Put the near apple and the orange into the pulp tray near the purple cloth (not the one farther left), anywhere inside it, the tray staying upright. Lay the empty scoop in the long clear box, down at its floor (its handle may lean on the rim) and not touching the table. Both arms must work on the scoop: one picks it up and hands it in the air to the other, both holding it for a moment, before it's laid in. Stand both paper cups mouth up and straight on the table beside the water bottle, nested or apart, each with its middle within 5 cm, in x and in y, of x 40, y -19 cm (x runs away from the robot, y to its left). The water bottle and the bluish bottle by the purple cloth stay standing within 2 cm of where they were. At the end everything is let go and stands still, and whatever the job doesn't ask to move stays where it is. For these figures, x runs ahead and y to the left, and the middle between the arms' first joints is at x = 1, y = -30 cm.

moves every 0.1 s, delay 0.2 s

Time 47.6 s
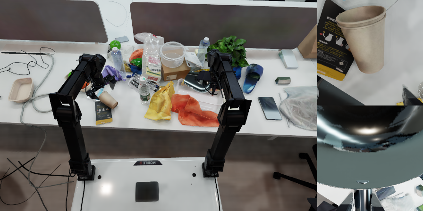C558 R582691397538591515536470588017 L430703395506600498569497573087

R504524498484494491490 L497517508491493494500
R500530498483495492490 L498513505493495495500
R497527496486497495490 L498507499495497498500
R497520496490499497490 L501499496
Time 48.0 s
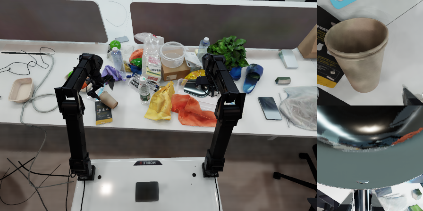C558 R582700398545589505526481595017 L428711399515598488562500579087

R498515497492500497490 L502500497
R500511496493500497490 L501500497
R501509495494501497490 L501500497
R501507495495501497490 L501501497
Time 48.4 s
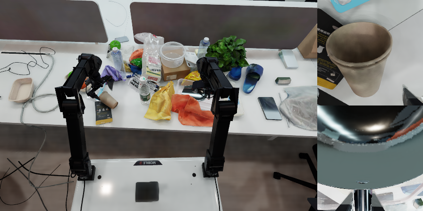C558 R580708398547588498523490597017 L427712400515598487561501580087

R500507496495501498490 L501501498
R500507496495501498490
R500508495495501498490
R500508495495501498490
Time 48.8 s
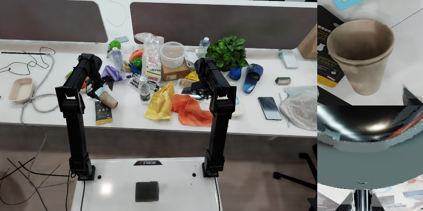C558 R579711399547588495523493597017 L427712399516598486560502580087

R500506495496501499490
R501503494496501499490
R502501494497501499490
R502501494497501498490
